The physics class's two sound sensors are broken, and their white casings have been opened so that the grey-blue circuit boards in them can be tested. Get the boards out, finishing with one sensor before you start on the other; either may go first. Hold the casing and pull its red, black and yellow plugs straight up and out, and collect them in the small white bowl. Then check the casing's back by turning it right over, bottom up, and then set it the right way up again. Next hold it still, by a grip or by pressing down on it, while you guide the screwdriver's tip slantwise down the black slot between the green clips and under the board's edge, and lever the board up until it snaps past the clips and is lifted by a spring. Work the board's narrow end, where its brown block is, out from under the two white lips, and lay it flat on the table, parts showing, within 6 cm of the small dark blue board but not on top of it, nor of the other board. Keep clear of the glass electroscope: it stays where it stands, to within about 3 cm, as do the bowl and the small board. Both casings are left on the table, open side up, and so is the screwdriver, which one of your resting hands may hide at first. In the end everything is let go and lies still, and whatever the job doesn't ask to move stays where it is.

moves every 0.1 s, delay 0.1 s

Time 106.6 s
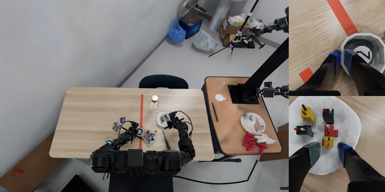C561 R549817368470578555586498551025e560751292 L489821355533576555584502446004e434759290

R502478499
R505470500
R492478494501494499508
R480492487501487499508e511493495
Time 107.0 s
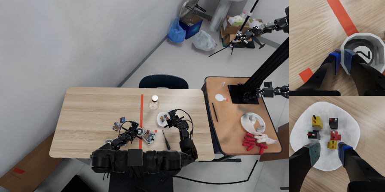C561 R547809367468577555585498552026e563750290 L489821355533576555584502446004e434759290

R472502480499482499505e509493497
R471503478499480499500
R470500482500481500500
R470499482500481500500
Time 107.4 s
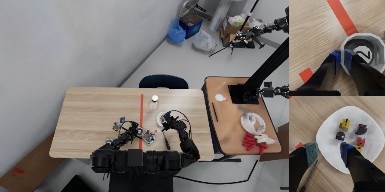C561 R537809361456578545570498571032e566748289 L489821355533576555584502446004e434759290

R469499482500481500500
R468498483501481500500e504493509
R468498484501481500500e504492512
R473499485501482499500
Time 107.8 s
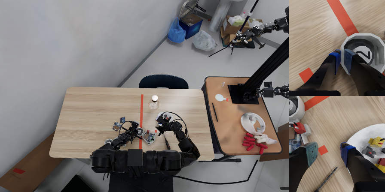C561 R524809354446578532549499587032e566748290 L489821355533576555584502446004e434759290

R483498491501488499500
R485498493500491500500
R484498493500491501500e502493511
R485499493501492501500e503491513
